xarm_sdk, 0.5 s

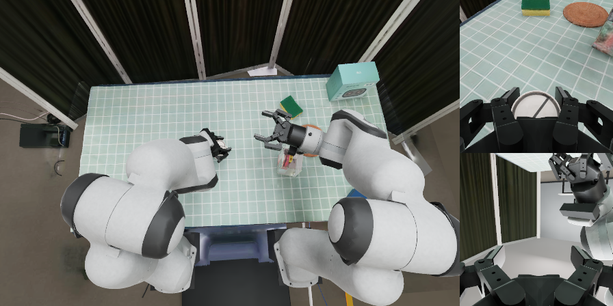R 421 -100 283, 37 93 1, -93 37 0, 85. L 417 29 97, 39 -62 -68, -85 -52 -1, 48. Camera 52 20 1127, 30 -1 -95, -4 -100 0
right.set_servo_cartesian([420.7, -100.4, 283.2, -8.0, 89.7, 60.5])
right.set_gripper_position(847)
left.set_servo_cartesian([416.7, 28.7, 97.0, -179.2, -46.8, -59.2])
left.set_gripper_position(480)

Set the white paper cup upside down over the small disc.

right.set_servo_cartesian([420.7, -100.5, 283.2, -7.7, 89.7, 60.8])
right.set_gripper_position(849)
left.set_servo_cartesian([427.1, 31.2, 72.1, -177.8, -46.0, -59.6])
